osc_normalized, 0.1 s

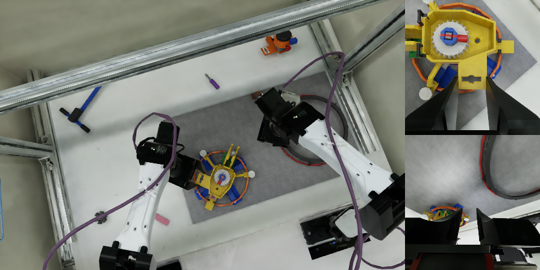R 318 -172 103, 13 -7 -99, -53 -85 -1, 36. L 268 76 102, -22 -28 -94, -77 64 -1, 37. Camera 233 70 956, 18 -5 -98, -28 -96 0

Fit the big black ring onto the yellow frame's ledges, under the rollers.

[-0.007, -0.048, -0.029, -0.025, -0.025, 0.024, 0.17, -0.014, 0.004, 0.000, 0.000, 0.000, 0.038, 1.00]
